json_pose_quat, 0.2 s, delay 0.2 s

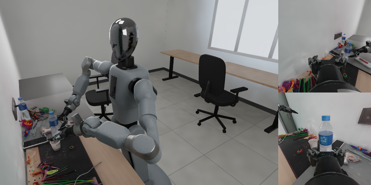R 430 -385 78, 76 53 -37, 57 -82 -1, 93. L 476 -57 247, 59 -71 -38, -77 -64 0, 92. Camera 549 940 927, -52 -74 -42, -82 57 0
{"right": {"position": [0.430, -0.385, 0.078], "rotation": [0.172, -0.791, -0.245, -0.533], "gripper": 0.093}, "left": {"position": [0.476, -0.057, 0.247], "rotation": [0.235, 0.751, -0.353, 0.506], "gripper": 0.092}}

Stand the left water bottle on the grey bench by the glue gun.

{"right": {"position": [0.397, -0.408, 0.100], "rotation": [0.172, -0.792, -0.244, -0.533], "gripper": 0.094}, "left": {"position": [0.475, -0.058, 0.247], "gripper": 0.093}}
